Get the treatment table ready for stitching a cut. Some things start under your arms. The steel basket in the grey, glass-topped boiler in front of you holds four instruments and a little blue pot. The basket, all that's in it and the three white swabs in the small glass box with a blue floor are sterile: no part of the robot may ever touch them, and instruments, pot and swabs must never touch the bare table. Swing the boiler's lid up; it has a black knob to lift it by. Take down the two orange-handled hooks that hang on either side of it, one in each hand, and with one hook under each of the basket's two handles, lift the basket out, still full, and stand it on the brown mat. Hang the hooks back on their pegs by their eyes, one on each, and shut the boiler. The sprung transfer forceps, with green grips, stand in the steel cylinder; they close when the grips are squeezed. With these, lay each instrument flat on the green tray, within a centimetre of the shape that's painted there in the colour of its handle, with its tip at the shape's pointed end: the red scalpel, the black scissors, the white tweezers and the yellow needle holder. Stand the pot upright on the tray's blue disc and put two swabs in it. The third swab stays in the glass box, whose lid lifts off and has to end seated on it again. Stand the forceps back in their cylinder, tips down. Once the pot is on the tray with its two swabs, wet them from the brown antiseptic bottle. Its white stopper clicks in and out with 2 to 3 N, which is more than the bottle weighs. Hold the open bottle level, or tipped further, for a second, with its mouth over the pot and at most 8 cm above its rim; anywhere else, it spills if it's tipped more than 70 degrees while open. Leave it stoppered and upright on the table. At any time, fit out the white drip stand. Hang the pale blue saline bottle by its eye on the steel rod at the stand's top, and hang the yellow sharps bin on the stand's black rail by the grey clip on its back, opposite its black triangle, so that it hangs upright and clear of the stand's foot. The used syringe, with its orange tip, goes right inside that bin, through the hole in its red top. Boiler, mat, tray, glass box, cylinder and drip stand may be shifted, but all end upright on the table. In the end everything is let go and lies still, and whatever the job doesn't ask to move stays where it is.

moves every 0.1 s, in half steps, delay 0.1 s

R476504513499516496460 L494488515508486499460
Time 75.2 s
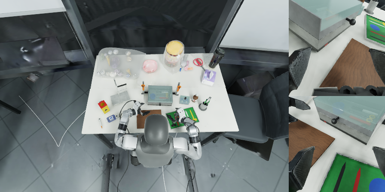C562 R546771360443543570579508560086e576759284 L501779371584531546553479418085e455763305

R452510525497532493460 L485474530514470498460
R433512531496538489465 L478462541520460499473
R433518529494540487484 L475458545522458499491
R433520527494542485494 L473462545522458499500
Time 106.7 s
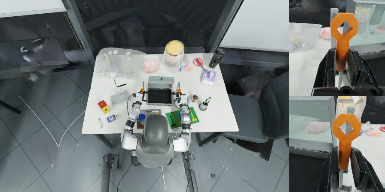C562 R561762398484505599599500516015e565762306 L493762400526505596596500474015e464764313

R501482506 L505484507
R501482506 L505484507
R503486505 L504488503
R504490503 L502492502
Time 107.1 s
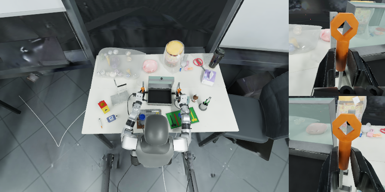C562 R561761398483504599599500517015e565762306 L494760401526503596596500474015e464764313

R504494503 L500494500
R502496500 L500496500
hold
hold
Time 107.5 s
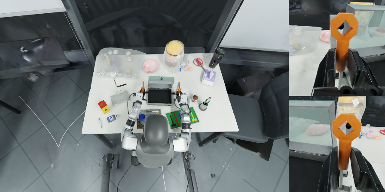C562 R561760399484503599599500516015e565762307 L494760401526502596596500474015e465764314

hold
R501500504 L501502504
R503502507 L501502506
R504502515 L502504514
R503502519 L501504518
R501502520 L501502522
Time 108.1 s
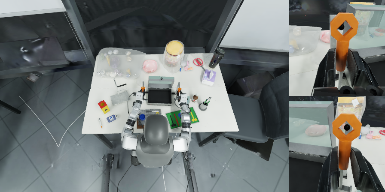C562 R561760400484502599599500516015e565762308 L494760403527502596596500473015e465763315

R501506520 L499504522
R500504514 L500504514
R498504512 L500504512
R496504514 L500502512
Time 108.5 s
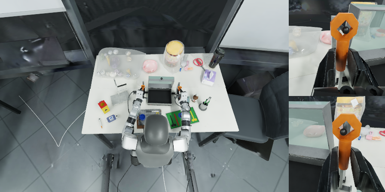C562 R562760403484503599599500516015e565760311 L494760406526503596596500474015e466762317

R495504518 L502500516
R496504512 L500502512
R495508505 L501508506
R494512501 L500512502
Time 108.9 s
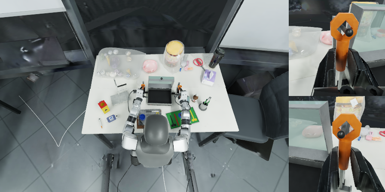C562 R562760405484502599599500516015e564759313 L494760408526503596596500474015e467761319

R494510501 L502508500
R492506501 L502504500
R494506501
R494504501
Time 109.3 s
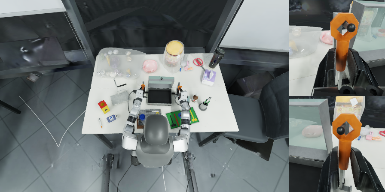C562 R562761405484502599599500516015e564759313 L494761408526502596597500474015e467761319

R494504501
R494504501
R494504501
R496502501
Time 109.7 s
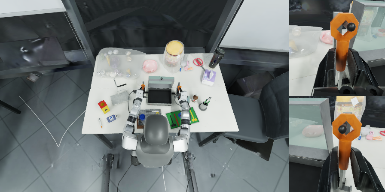C562 R562761405484502599599500516015e564759313 L494761408526503597597500474015e467761319

hold
hold
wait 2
R500500500500500500531 L500500500500498500530
R500500500500500500531 L500500500500498500530
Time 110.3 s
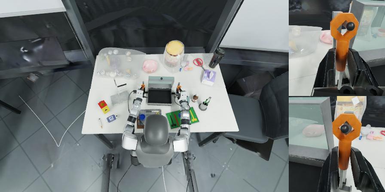C562 R562761405484503599599500516018e564759313 L494761408526503596596500474017e467761319

R500500500500500500524 L500500500500498500524
R500502500500500500506 L498500500500500502506
hold
hold
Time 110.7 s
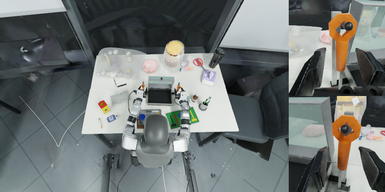C562 R562762405484503599599500516045e564759313 L495761408526502596596500474043e467761319

hold
R504496472 L490500472
R510492447 L482500443498502502500
R512486429 L479496424
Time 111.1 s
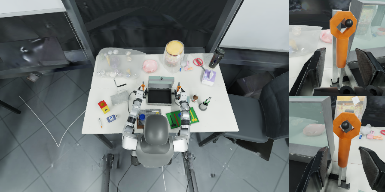C562 R562762403483503599599499517045e565760311 L493762405526504596596501474043e466762316

R512452447502500502491 L478492426498514502540
R507426467502500502491 L476492430493524503540
R505424479500500502495 L474492442493524505528
R489436490495500503500 L476494446492526503510
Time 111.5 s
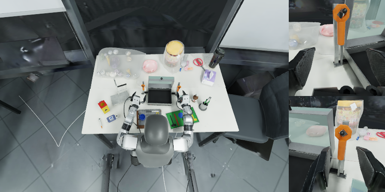C562 R563754395483502599599498517037e568762304 L488763392534508594594504466079e457764306

R475438502494498501500 L473502448489528504500
R471444508492498501500 L470500455489524504500
R458466514490498501500 L472500455489524504500
R443486518488498500500 L470500455489526504500
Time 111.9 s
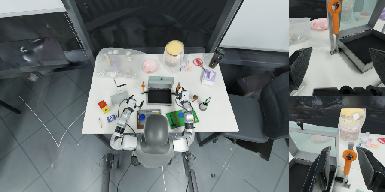C562 R558742395482504598598499518037e569759309 L485763383548515586587506451084e448760300

R438494521488498498500 L468504455489524504500
R432504522488496498500 L468500457489524504500
R428508524486496498500 L466498455491524505500
R432514522486498498500 L466496457491522505500
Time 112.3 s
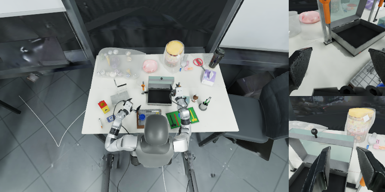C562 R546739399479509597598499521037e565756317 L480764375561523576577506437084e441755295

R434516525486498498500 L464498456491522505500
R433514527486498496500 L462498456491524505500
R436512525488498496500 L462498458491522505500
R463514515490500497500 L460498458491522507500
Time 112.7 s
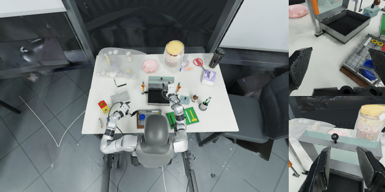C562 R533739404476514596597500524037e558754323 L476765366571531563565504424084e436749291

R489514506494502497500 L460498456491522507500
R502508502 L461498460493520507500
L471494476496512501500
L474494482498508502500
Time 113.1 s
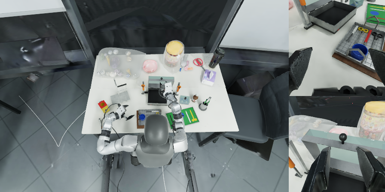C562 R530740405477517596597500524037e555753325 L472766359578537550553503415084e434745289

L474496482496508501500
L474496482495508503500
L476496486495506503500
L478496487498504502500
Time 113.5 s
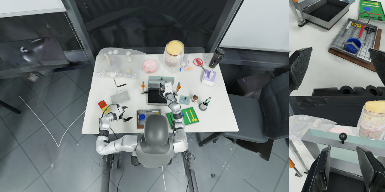C562 R530740405477518596597500523037e555753325 L470766355581540543547501412084e433743289

L478496487498504502500
L477496489498504502500
L477496489498504502500
L481496495
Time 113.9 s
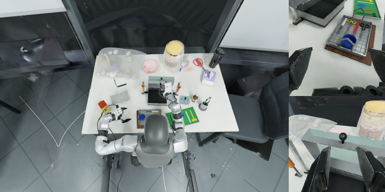C562 R530740405477518596597500523037e555753325 L468766352583541538542500409084e432742288

L484496500
L486494502
L488494502
L488494502
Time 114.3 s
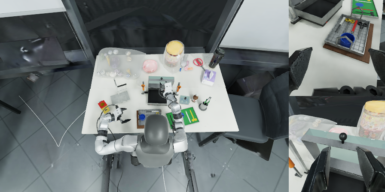C562 R530740405477518596597500523037e555753325 L467766352583542537541500409084e432742288

L492494503
L494496501
hold
hold
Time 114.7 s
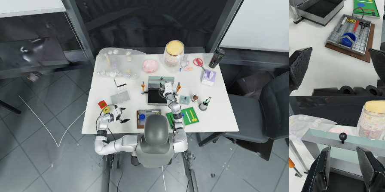C562 R530740405477518596597500523037e555753325 L466766352583542538542500409084e432741288

hold
hold
R497502518
R493506531
R493506531
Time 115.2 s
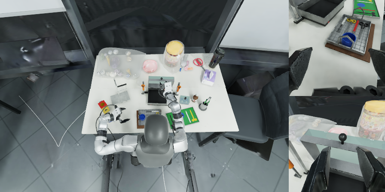C562 R530741407477518596597499523037e555752326 L466766352582542538542500409084e432741288

R494506527
R495504523
R495504521
R495504519
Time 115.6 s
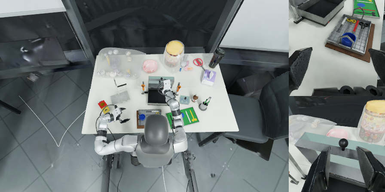C562 R529742412478518596597500523037e553749328 L466766352582542538542500409084e432741288

R495502518
R496498512
R496498512
R494498513
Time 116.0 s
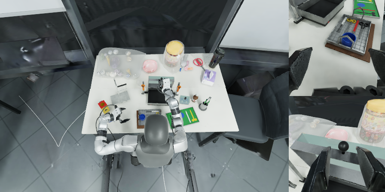C562 R528743414478519596597500523037e552748330 L466766352582542538542500409084e432741288

R496498512
R497498506
R498496502
R498494502
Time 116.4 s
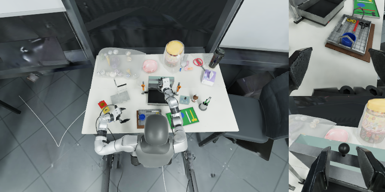C562 R528743416478519596597500523037e552747330 L466766352582542538542500409084e432741288

R498494500
R498494500
R498494500
R498494500
R500496500
hold
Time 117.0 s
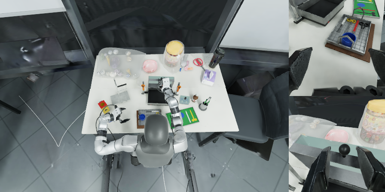C562 R528743416477518596597500523037e552747330 L466766352582542538542500409084e432741288

hold
hold
R502500500500500500475
R500500500500500500474
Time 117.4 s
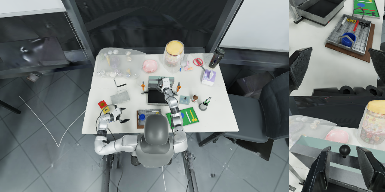C562 R527743416477518596597500523032e552747330 L466766352582542538542500409084e432741288

R500500500500500500486
hold
hold
hold
R498500500500500500506
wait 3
R498504469492500499500
R497510441484500498500
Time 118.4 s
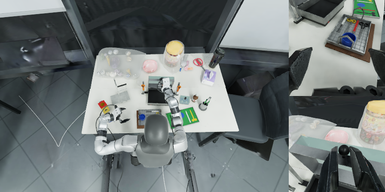C562 R528743415478518596597499523016e552747330 L466766352582542538542500409084e432741288

R497508441486498498500
R497516439484498498500
R498524433484500498500
R498520443486500498500
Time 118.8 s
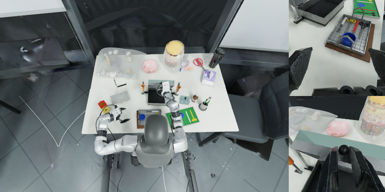C562 R527745405478527594597499523016e553751327 L466766352582542538542500409084e432741288

R496528443484498498500
R497536441482500497500
R497532449486500498500
R497540451484500496500
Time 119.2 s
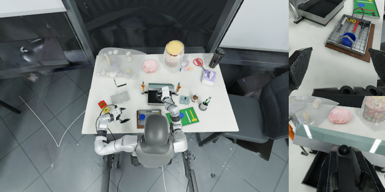C562 R527751395479537591597499523016e551756323 L466766352582542538542500409084e432741288

R498550447482498495500
R498546455484498498500
R496552457484498498500
R498562457481500495500
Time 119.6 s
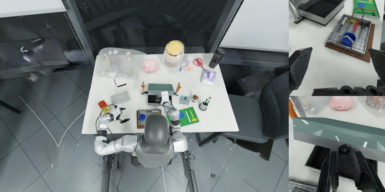C562 R527758388480545587597499523016e550760319 L466766352582542538542500409084e432741288

R497558463482500495500e510516473
R499566467477498493500e511510481
R498572469473498494500
R498576471469500493500
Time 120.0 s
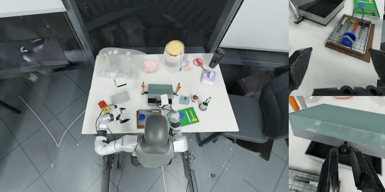C562 R527765383481551584597499523016e550762315 L466766352582542538542500409084e432741288

R501564476475500494500
R502552484479500495500
R500548488481500495500
R500550488481500495500e514498500
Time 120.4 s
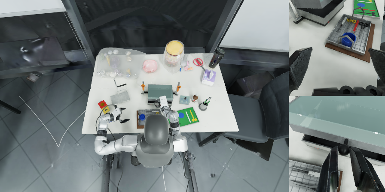C562 R526773380482562577597499523016e550762315 L466766352582542538542500409084e432741288

R501540492484500496500e520498501
R501530494488500498500
R499526496490502501500
R499524496490502501500
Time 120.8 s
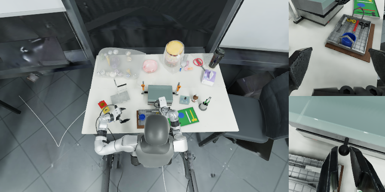C562 R526779379483568571597499524016e551762315 L466766352582542538542500409084e432741288

R498524498490500499500
R500520498492500499500e516496504
R500514498e516496502
R498508498
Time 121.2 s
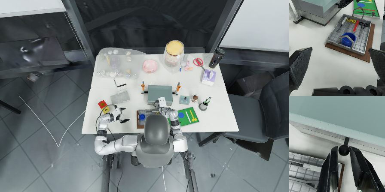C562 R526782378484571568597499525016e552762315 L466766352582542538542500409084e432741288

R500506498
R500506498
R500506498
R500506498
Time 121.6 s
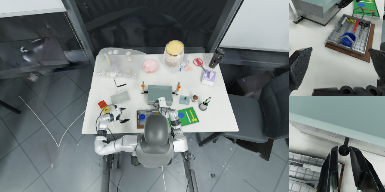C562 R526782378484571568597499524016e553761316 L466766352582542538542500409084e432741288

R500506500
R500506498
R500506498498502502519
R500506498498502502519
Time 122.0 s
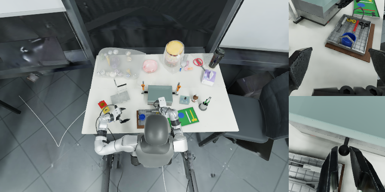C562 R526781379484571568597499524019e553761316 L466766352582542538542500409084e432741288

R501508496496500499512
R501506496
R501504496
hold
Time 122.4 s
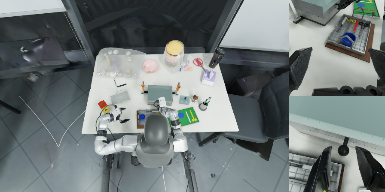C562 R526782378484572568597499523034e553761316 L466766352582542538542500409084e432741288

hold
R504454486514506504500
R508408473527510506500
R533404485525514506500
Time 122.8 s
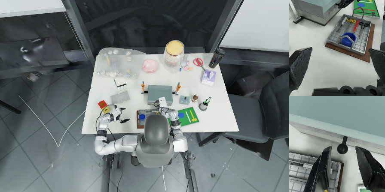C562 R526778377485569571598499521034e552762315 L466766352582542538542500409084e432741288

R561432501514516500500
R569460512504516499500
R564480516502512502500
R570492518500510502500
